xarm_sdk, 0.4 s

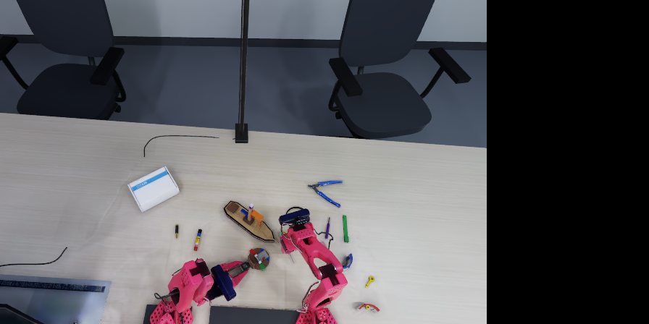R 176 -121 19, 1 -1 -100, 40 -92 1, 20. L 121 14 18, 50 -75 -43, -83 -56 0, 19. Camera -105 24 878, 57 0 -82, 4 -100 3
right.set_servo_cartesian([176.3, -121.1, 18.8, 179.3, -0.2, 23.4])
right.set_gripper_position(145)
left.set_servo_cartesian([120.6, 14.0, 18.2, -179.8, -64.6, -56.5])
left.set_gripper_position(142)

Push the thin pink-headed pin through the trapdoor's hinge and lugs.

right.set_servo_cartesian([174.2, -116.5, 14.8, 179.3, 0.0, 23.2])
left.set_servo_cartesian([119.7, 15.0, 16.7, -180.1, -64.6, -56.1])
left.set_gripper_position(0)
